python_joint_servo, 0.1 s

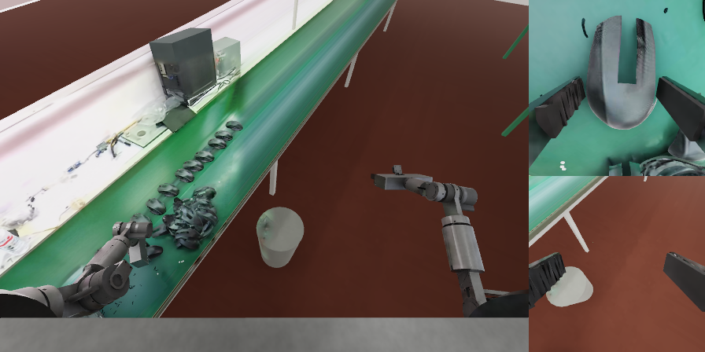R joints 106 -70 -70 -78 12 53 -10, 699 -505 337, 73 0 -69, 1 -100 0, 96. L joints 61 89 -127 -34 30 53 -110, 492 525 23, 10 4 -99, 93 35 10, 67. Torso joints 408. Base. Camera 63 2 1153, 61 -1 -79, 0 -100 1
right.servo_j([1.852, -1.216, -1.215, -1.359, 0.218, 0.932, -0.173])
right.gripper.move(0.096)
left.servo_j([1.070, 1.557, -2.217, -0.591, 0.522, 0.928, -1.920])
left.gripper.move(0.067)
torso.move(0.408)
base.move(0.000, 0.000, 0.000)

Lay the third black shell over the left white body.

right.gripper.move(0.095)
left.servo_j([1.070, 1.557, -2.219, -0.590, 0.525, 0.928, -1.928])
left.gripper.move(0.062)
base.move(0.000, 0.000, 0.001)
